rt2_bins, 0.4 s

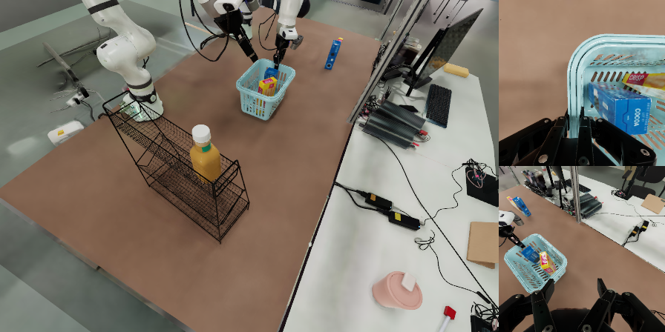R 533 -443 458, 41 42 -81, 68 -73 -4, 76. L 483 16 164, 0 -9 -100, 2 -100 9, 19. Camera 860 -1146 865, -22 54 -81, 88 47 7

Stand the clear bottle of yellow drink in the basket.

0 146 59 155 124 130 65 37 128 128 128 128 128 128 255
